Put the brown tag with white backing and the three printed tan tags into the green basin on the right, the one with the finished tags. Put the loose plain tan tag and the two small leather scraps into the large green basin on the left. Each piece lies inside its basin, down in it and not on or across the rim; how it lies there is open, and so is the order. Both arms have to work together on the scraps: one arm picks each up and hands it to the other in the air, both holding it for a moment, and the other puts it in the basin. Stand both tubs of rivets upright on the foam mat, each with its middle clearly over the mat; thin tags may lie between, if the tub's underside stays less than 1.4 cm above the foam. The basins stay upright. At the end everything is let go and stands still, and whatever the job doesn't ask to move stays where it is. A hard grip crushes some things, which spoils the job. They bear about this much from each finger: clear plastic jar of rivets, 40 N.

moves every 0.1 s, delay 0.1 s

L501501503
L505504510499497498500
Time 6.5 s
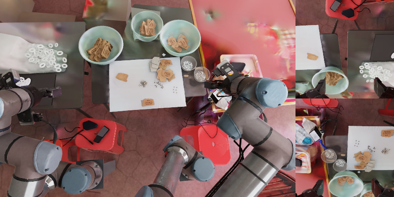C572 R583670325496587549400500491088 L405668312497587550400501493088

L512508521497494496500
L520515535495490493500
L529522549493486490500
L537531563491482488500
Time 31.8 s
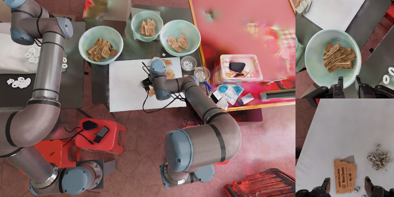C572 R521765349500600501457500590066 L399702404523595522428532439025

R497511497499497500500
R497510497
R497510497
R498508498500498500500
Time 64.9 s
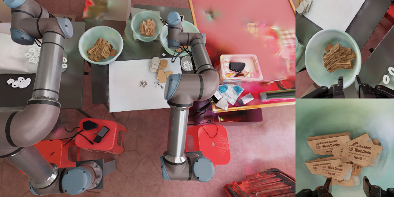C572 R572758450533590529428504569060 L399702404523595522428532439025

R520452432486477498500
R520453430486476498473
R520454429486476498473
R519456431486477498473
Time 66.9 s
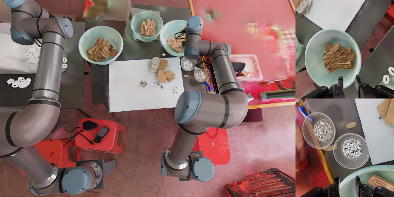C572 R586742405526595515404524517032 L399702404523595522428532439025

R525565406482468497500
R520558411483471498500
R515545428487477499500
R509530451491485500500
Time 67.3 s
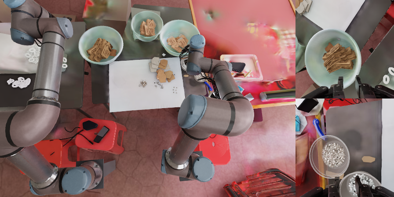C572 R592757384526596507404526489032 L399702404523595522428532439025

R505518471495491500500
R502509485498496500500
R501504493
R501502497
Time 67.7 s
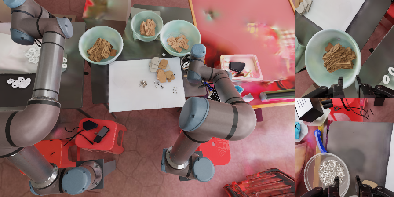C572 R593761377525597505405526481032 L399702404523595522428532439025

hold
hold
hold
hold
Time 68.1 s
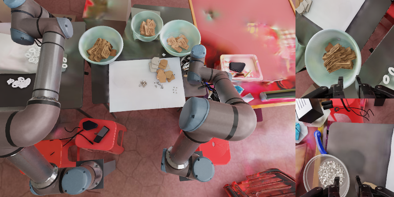C572 R593762376525597505405526481032 L399702404523595522428532439025

hold
R500504501
R501508501
R502512502
R503515501
R504517501
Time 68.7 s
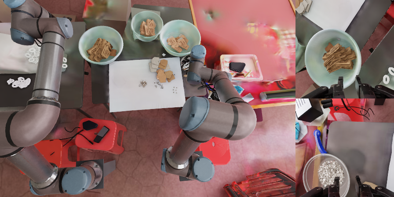C572 R594763377525597505405526481032 L399702404523595522428532439025

R504517501
R504518501
R504518501
R503514501499499500490
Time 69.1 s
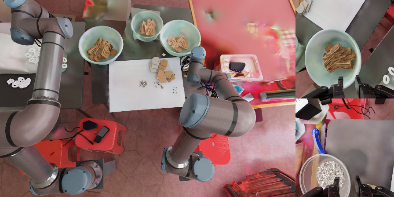C572 R595767377525597505405526481032 L399702404523595522428532439025

R502510500499499500490
R501506500499499500468
R500503500500500500468
R500502500500500500474
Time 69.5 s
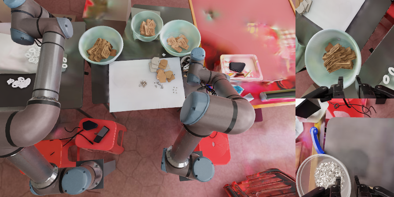C572 R595769377525597505405526480022 L399702404523595522428532439025

R500501500500500500478
R500501499500500500487
R500501499500500500493
R500501499500500500493
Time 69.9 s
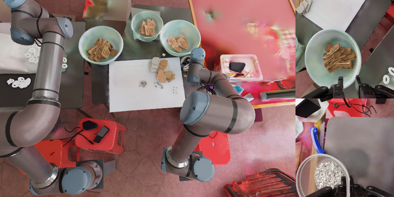C572 R595769378525597505405526480008 L399702404523595522428532439025

R500500499499500500493
R498485499
R497469499
R482452498
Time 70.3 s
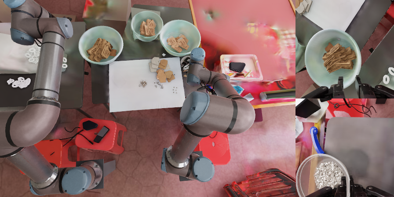C572 R595769377525597504405526480008 L399702404523595522428532439025

R469439498
R461443497
R459451496
R468466497
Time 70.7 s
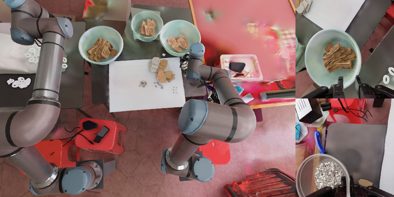C572 R588756376525597504405526480008 L399702404523595522428532439025

R479478498
R488487499
R494492500
R497494501
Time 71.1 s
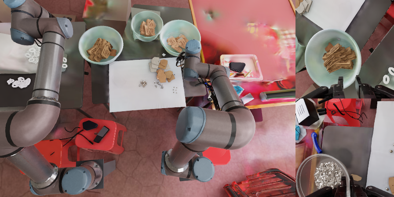C572 R583751375525597504405526480008 L399702404523595522428532439025

R499496501
R500498501
hold
hold
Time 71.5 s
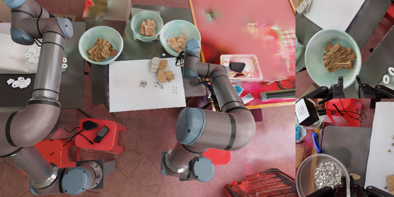C572 R582750376525597505405526480008 L399702404523595522428532439025

hold
R492501503
R469503509
R433506517500500501493
R390510520
R402509517
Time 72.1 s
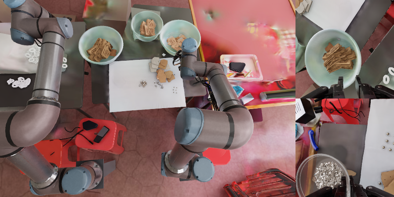C572 R573751378525597505405526480008 L399702404523595522428532439025

R369511513500500502493
R399509507
R366513500
R396511497
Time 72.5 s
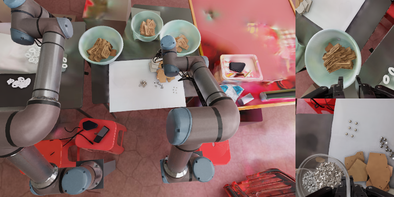C572 R545753382524597505405525480008 L399702404523595522428532439025

R363514486
R393511486
R365515472
R396512475
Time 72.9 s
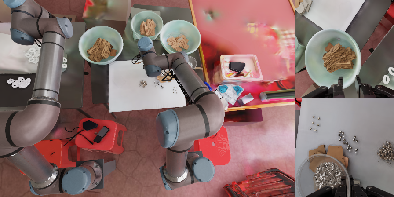C572 R516755379524597505405524480008 L399702404523595522428532439025

R375515461499500499493
R406512468
R394514457
R397514453500500498493
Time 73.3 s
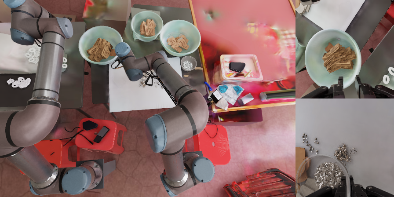C572 R490758372524597505405525480008 L399702404523595522428532439025

R411512456
R436510466
R461507477
R480505487
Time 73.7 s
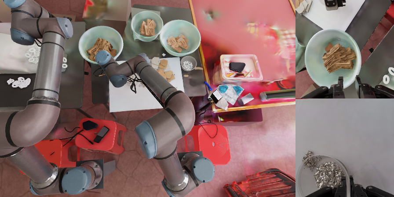C572 R470760362525597505405526480008 L399702404523595522428532439025

R490503493
R496502496
R498502498
hold
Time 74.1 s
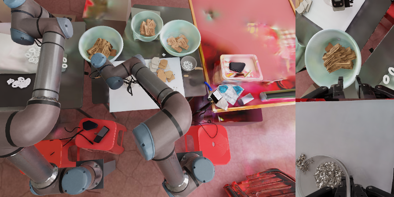C572 R467761360525597505405526480008 L399702404523595522428532439025

hold
R502500501
R502500501
R502500501
R502500501
hold
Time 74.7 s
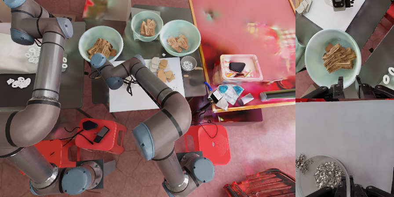C572 R467761361526597505406526480008 L399702404523595522428532439025

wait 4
R499502500
R499506500
R499510500
R499514500
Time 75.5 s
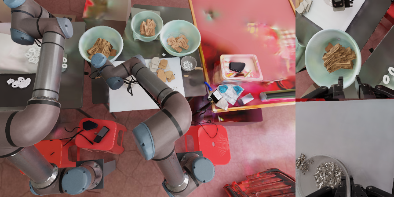C572 R468761361525597506405526480008 L399702404523595522428532439025

R500517499
R500517499
R500514499
R500510499
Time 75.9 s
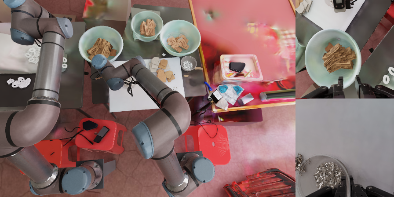C572 R468765361525597506405526480008 L399702404523595522428532439025

R500507499499500500525
R500504500499500500525
R500503500499500500525
R499502500500500500525
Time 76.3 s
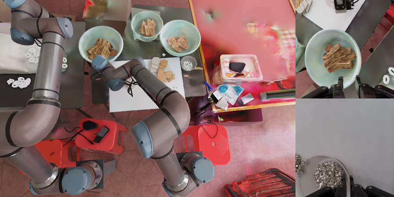C572 R468766361525597505405526480013 L399702404523595522428532439025

R500500500500500500519
hold
R496482500
R493466499
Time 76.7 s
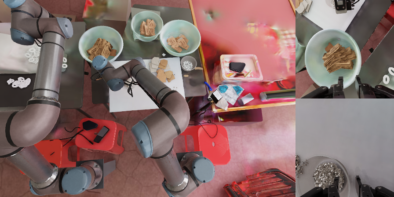C572 R468767361525597505405526480033 L399702404523595522428532439025

R506449502501503502500
R519436505501506504500
R540434510501509506500
R557436514502512508500
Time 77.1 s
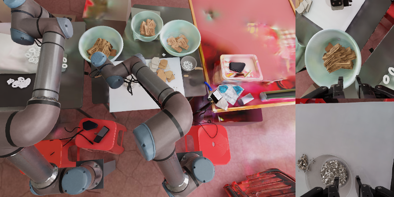C572 R469755362524597505404524483033 L399702404523595522428532439025

R568440516502513509500
R555457512501510507500
R557459512501511507500
R548467510501509506500
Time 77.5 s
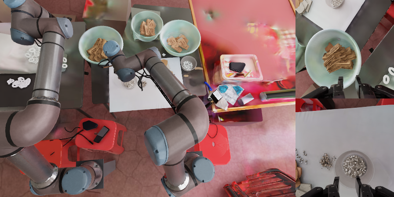C572 R484742365518598504402518493033 L399702404523595522428532439025

R542471508501508505500
R530479505501506504500
R520487503501503502500
R511492501
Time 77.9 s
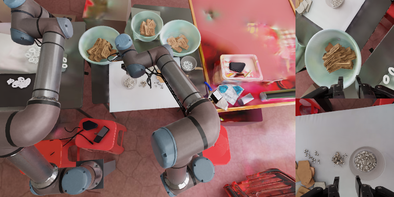C572 R493736367514599503401514499033 L399702404523595522428532439025

R506496500
R503498500
R501498500
R501499500
